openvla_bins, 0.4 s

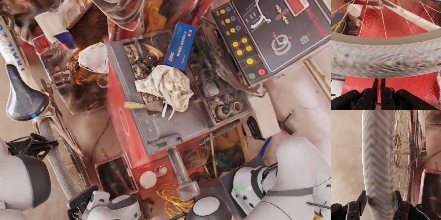R -383 406 1022, -63 5 78, 70 -41 59, 52. L -473 145 995, 67 -10 74, -50 -80 34, 7. Camera 924, 23 -34 -91

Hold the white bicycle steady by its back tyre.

128 128 128 128 128 128 31 129 129 133 128 128 128 1
